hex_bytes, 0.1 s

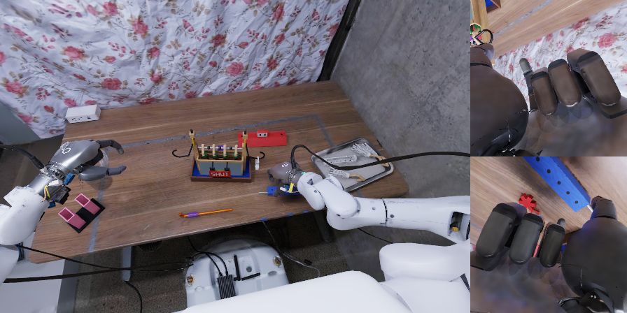R 154 806 412, 0 100 -1, 4 -1 -100, 50, tips -50 -126 238, -50 -187 243, -20 -140 138, -1 -141 133, 16 -150 128. L -341 580 383, 30 89 33, -28 -25 93, 39, tips -87 138 213, -87 190 218, -43 153 124, -25 150 119, -9 162 112. Camera 878, 0 83 57, 100 0 0

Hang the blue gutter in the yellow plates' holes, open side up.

80080080080080080070380080080080080080080080080080080080080080080080080080080080080091B800800800800800800800800800800800800800800800
